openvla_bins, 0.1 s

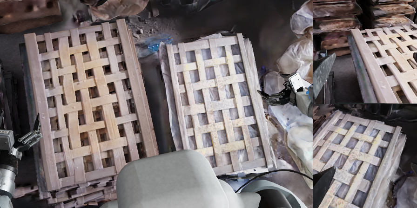R 382 -73 1322, -46 -39 80, 81 -54 20, 101. L -386 24 1109, 5 -82 56, 100 4 -2, 101. Camera 1588, 0 -35 -94

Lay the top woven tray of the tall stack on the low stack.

124 128 126 129 128 125 255 128 128 128 128 128 128 255
